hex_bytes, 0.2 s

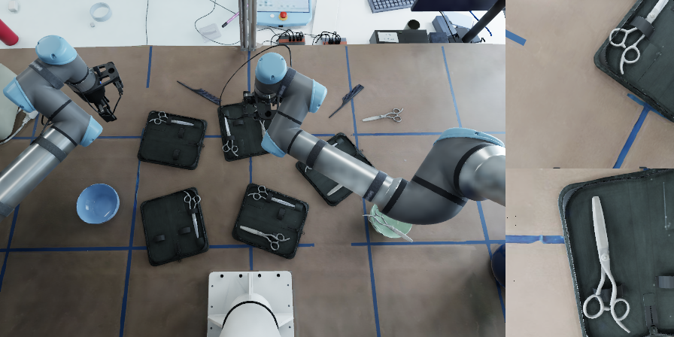R 44 951 532, -2 98 21, -100 -2 -4, 67. L -479 930 492, 0 100 0, 46 0 -89, 72. Camera 1041, 1 96 29, 100 -1 0

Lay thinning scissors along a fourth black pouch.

7515978AE7E18679D73C38008008008008008002DD
